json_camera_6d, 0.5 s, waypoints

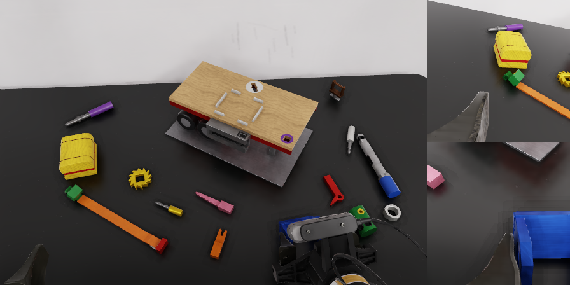R 146 150 566, -13 -26 96, 98 -17 9, 66. L -264 148 441, 4 -55 84, 97 -17 -16, 100. Camera 567, -3 -62 -78
{"right": {"position": [0.146, 0.150, 0.566], "rotation": [-0.140, -0.950, -0.280, 0.981, -0.171, 0.090], "gripper": 0.066}, "left": {"position": [-0.264, 0.148, 0.441], "rotation": [-0.231, -0.819, -0.525, 0.972, -0.174, -0.158], "gripper": 0.100}}

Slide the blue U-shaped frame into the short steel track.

{"right": {"position": [0.145, 0.139, 0.551], "rotation": [-0.112, -0.960, -0.256, 0.982, -0.147, 0.120], "gripper": 0.026}, "left": {"position": [-0.264, 0.148, 0.441], "rotation": [-0.232, -0.819, -0.525, 0.972, -0.174, -0.158], "gripper": 0.100}}
